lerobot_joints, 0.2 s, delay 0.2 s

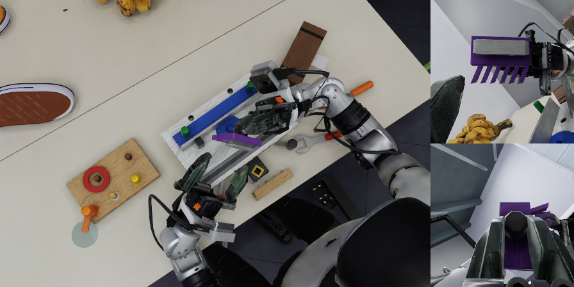R joints -40 -25 4 11 95 63 47, 266 -7 224, 3 86 51, 50 43 -75, 18. L joints -13 21 -7 3 -15 -56 -47, 242 40 187, 26 -83 49, -53 -54 -65, 81. Camera 164 128 771, 20 -15 -97, -59 -81 1
{"right_j1.pos": -39.8, "right_j2.pos": -25.1, "right_j3.pos": 3.9, "right_j4.pos": 10.5, "right_j5.pos": 94.8, "right_j6.pos": 63.3, "right_j7.pos": 47.1, "right_grip.pos": 22, "left_j1.pos": -12.7, "left_j2.pos": 21.2, "left_j3.pos": -6.7, "left_j4.pos": 2.6, "left_j5.pos": -15.2, "left_j6.pos": -56.4, "left_j7.pos": -47.0, "left_grip.pos": 99}

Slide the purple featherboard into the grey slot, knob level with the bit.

{"right_j1.pos": -39.6, "right_j2.pos": -26.0, "right_j3.pos": 0.3, "right_j4.pos": 9.1, "right_j5.pos": 91.8, "right_j6.pos": 66.8, "right_j7.pos": 48.3, "right_grip.pos": 0, "left_j1.pos": -3.3, "left_j2.pos": 34.1, "left_j3.pos": -7.8, "left_j4.pos": -13.8, "left_j5.pos": -17.3, "left_j6.pos": -36.7, "left_j7.pos": -47.8, "left_grip.pos": 50}
